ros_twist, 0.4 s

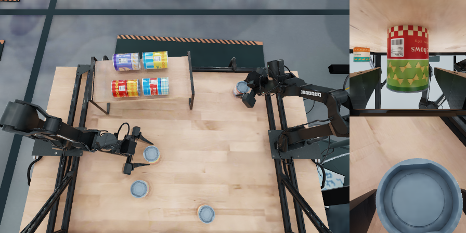R 266 -300 38, 31 56 -77, 88 -48 0, 79. L -48 118 62, -13 -92 -38, 99 -14 0, 79. Camera -173 21 899, 33 -1 -95, 1 -100 1

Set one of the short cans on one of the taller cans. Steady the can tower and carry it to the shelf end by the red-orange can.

right_twist: {linear: {x: 0.000, y: 0.000, z: -0.009}, angular: {x: 0.00, y: -0.01, z: -0.01}}
right_gripper: {position: 0.040}
left_twist: {linear: {x: -0.003, y: -0.019, z: -0.027}, angular: {x: 0.01, y: 0.01, z: 0.01}}
left_gripper: {position: 0.040}
